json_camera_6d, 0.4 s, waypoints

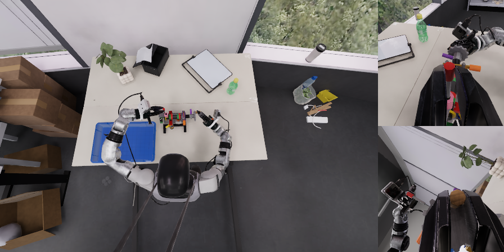R 54 -79 942, -75 -64 -18, -5 -22 98, 13. L -134 -80 815, 89 -19 40, 31 91 -26, 10. Camera 1053, 1 -30 -95
{"right": {"position": [0.054, -0.079, 0.942], "rotation": [0.661, -0.739, -0.132, -0.045, -0.215, 0.976], "gripper": 0.013}, "left": {"position": [-0.134, -0.080, 0.815], "rotation": [0.318, -0.363, -0.876, 0.314, 0.912, -0.264], "gripper": 0.010}}

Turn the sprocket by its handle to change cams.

{"right": {"position": [0.054, -0.070, 0.957], "rotation": [0.657, -0.743, -0.129, -0.042, -0.207, 0.977], "gripper": 0.000}, "left": {"position": [-0.134, -0.080, 0.815], "rotation": [0.318, -0.364, -0.875, 0.315, 0.912, -0.265], "gripper": 0.000}}
